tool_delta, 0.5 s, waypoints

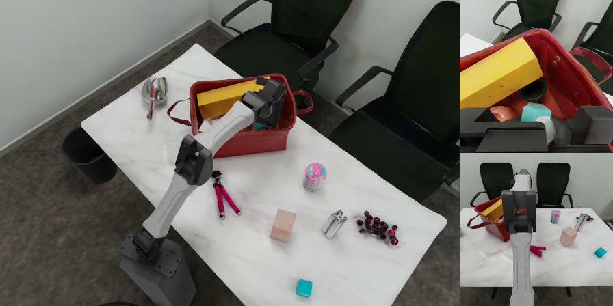R 117 1068 798, 18 77 61, 95 2 -30, 56. Camera 1181, 0 85 53, 100 0 0

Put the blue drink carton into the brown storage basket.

R495495507500497500460
